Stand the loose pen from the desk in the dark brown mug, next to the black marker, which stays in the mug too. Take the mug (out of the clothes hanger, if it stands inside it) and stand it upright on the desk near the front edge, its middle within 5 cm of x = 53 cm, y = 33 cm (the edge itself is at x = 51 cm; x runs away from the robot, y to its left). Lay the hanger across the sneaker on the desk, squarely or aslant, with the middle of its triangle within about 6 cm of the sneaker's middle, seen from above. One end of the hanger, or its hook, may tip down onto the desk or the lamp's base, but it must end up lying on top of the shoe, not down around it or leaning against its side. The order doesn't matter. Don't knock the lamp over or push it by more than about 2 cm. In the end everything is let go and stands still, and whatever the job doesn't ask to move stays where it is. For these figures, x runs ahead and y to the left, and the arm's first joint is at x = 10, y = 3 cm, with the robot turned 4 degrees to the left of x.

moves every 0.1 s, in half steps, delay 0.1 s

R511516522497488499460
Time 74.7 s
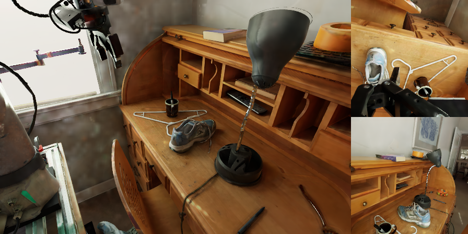C532 R451549403508598518429493570085e363474305

R523532542497476499460
R535544566495464498460
R540550581493458498462
R541542576492462501472
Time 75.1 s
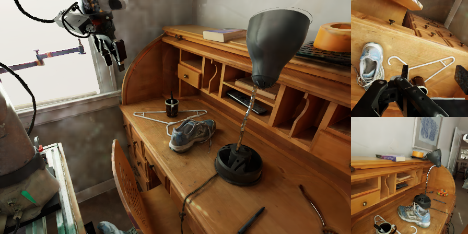C532 R453553408508598518422495562058e368471309

R545538581492462501481
R550536583492460501490
R549530575493462498500
R550534577493462498500
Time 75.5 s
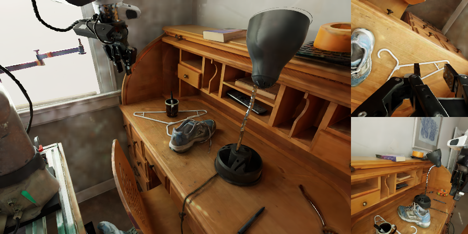C532 R457559418504599516412496547034e380463319

R553538580493460498500
R548534573495462498500
R552538576495462498500
R554540577495460498500
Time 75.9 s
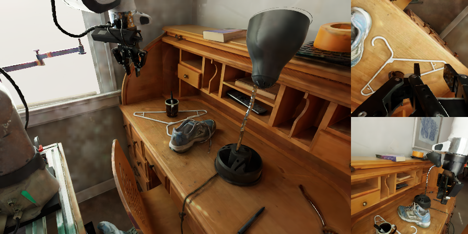C532 R462565428502599514405498531034e391460331

R549536571495462498500
R553542574495462498500
R554546576492460497500
R551542568494464496500
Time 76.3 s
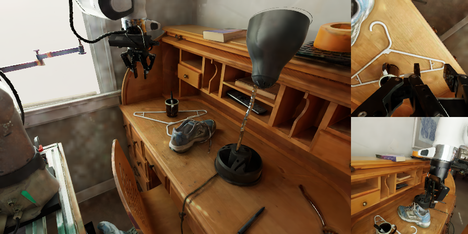C532 R468571437500599512401499514034e400460342

R552548572494462496500
R555552573494458496500
R550546566495462498500
R551552570495462498500
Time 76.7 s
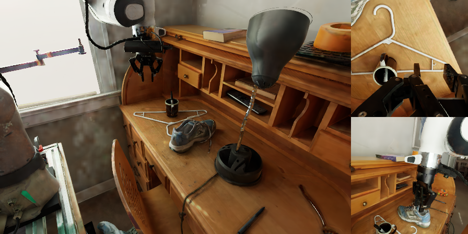C532 R473578445499600509400499496034e409462353

R552556572494460496500
R547552565494464496500
R546558568494462496500
R547562570494458496500
